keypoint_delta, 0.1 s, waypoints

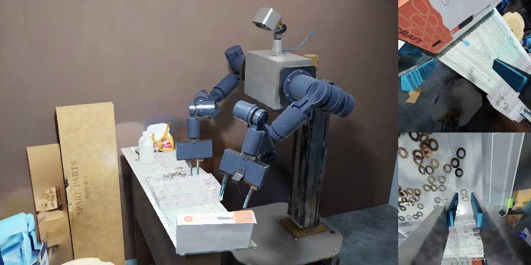R -20 829 1701, 3 99 -15, 99 -1 17, 20. L 122 728 1310, -28 95 -9, -84 -20 50, 92. Camera 860, 0 34 94, 100 0 0

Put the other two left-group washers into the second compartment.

R500501500515500503487500498 L501501503499500500499500500
